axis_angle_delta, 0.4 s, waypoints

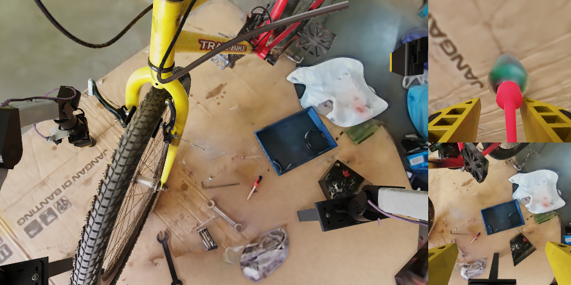R 275 -503 657, 48 0 -88, 1 -100 0, 94. L 447 342 91, -3 -2 -100, 99 15 -4, 42. Camera 38 1 1061, 30 -14 -94, -19 -98 9

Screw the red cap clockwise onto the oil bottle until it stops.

right position: 0.0 0.0 0.0
left position: 0.5 0.4 1.2; rotation: 0.22 -0.16 0.96 3.8; gripper: 4.2
